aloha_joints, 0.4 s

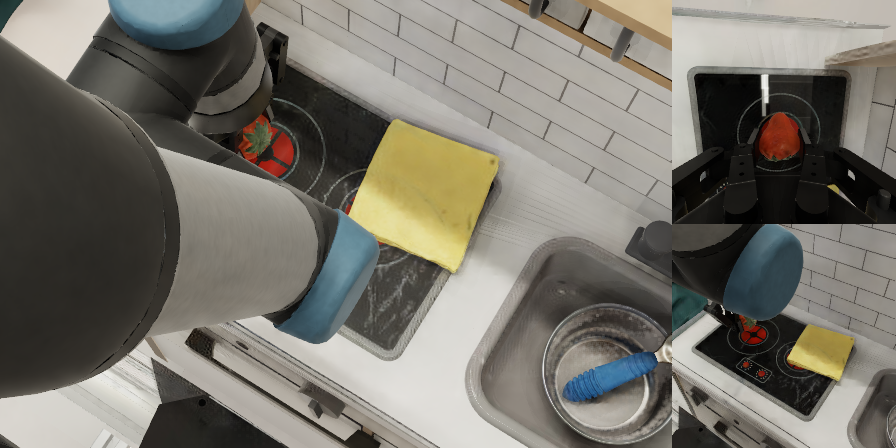R joints -180 -77 147 -168 -90 270, 361 137 106, 14 0 -99, 99 0 14, 36. Camera 74 -132 962, 28 18 -94, 53 -85 0
[-3.134, -1.349, 2.566, -2.925, -1.567, 4.716, 0.42]

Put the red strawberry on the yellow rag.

[-3.161, -1.414, 2.583, -2.878, -1.564, 4.691, 0.00]
